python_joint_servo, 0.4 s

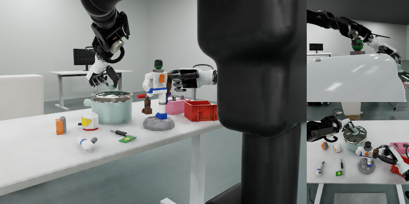R joints 23 -34 23 104 -56 -39 11, 377 -68 189, 22 92 34, 97 -24 0, 25, tips -67 133 179, -67 174 195, -65 125 142, -84 131 131, -103 137 119. L joints -85 11 12 -51 32 11 25, 586 50 144, 17 -75 -64, 97 23 -1, 31, tips 38 111 195, 41 175 210, 45 124 155, 66 127 146, 87 134 139. Camera -271 556 254, 75 -64 -18, -65 -76 0
right.servo_j([0.409, -0.596, 0.405, 1.816, -0.978, -0.689, 0.192])
right.gripper.move(0.025)
right.move_thumb(-0.067, 0.133, 0.179)
right.move_index(-0.067, 0.174, 0.195)
right.move_middle(-0.065, 0.125, 0.142)
right.move_ring(-0.084, 0.131, 0.131)
right.move_little(-0.103, 0.137, 0.119)
left.servo_j([-1.488, 0.198, 0.210, -0.894, 0.553, 0.188, 0.428])
left.gripper.move(0.031)
left.move_thumb(0.038, 0.111, 0.195)
left.move_index(0.041, 0.175, 0.210)
left.move_middle(0.045, 0.124, 0.155)
left.move_ring(0.066, 0.127, 0.146)
left.move_little(0.087, 0.134, 0.139)

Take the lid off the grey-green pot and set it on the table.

right.gripper.move(0.000)
left.servo_j([-1.514, 0.217, 0.203, -0.917, 0.549, 0.187, 0.441])
left.gripper.move(0.000)
